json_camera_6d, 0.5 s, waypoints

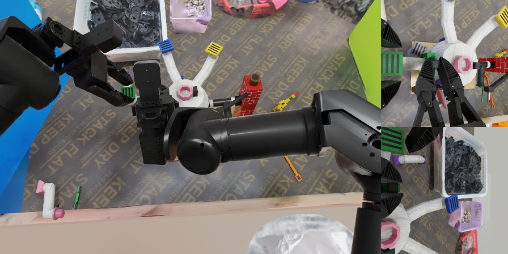R -88 -91 729, -10 -47 87, 99 -10 6, 15. L -158 -89 723, 50 31 81, 13 90 -42, 49. Camera 873, 0 -42 -91
{"right": {"position": [-0.088, -0.091, 0.729], "rotation": [-0.062, -0.875, -0.481, 0.993, -0.104, 0.063], "gripper": 0.015}, "left": {"position": [-0.158, -0.089, 0.723], "rotation": [0.854, -0.314, -0.414, 0.125, 0.897, -0.424], "gripper": 0.049}}

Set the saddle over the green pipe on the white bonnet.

{"right": {"position": [-0.088, -0.090, 0.730], "rotation": [-0.062, -0.874, -0.481, 0.993, -0.105, 0.062], "gripper": 0.000}, "left": {"position": [-0.163, -0.090, 0.720], "rotation": [0.854, -0.316, -0.413, 0.128, 0.897, -0.423], "gripper": 0.051}}
